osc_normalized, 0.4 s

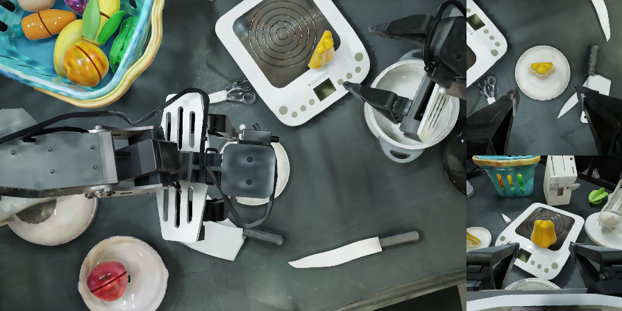R -2 -182 92, 59 65 -48, 75 -67 0, 67. L -83 14 101, -15 -47 -87, -95 31 -1, 64. Camera -108 5 730, 6 0 -100, -28 -96 -2

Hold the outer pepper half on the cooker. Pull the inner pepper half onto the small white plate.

[0.000, 0.000, 0.000, 0.000, 0.000, 0.000, -0.99, 0.001, 0.004, -0.014, -0.002, 0.006, -0.002, -0.89]
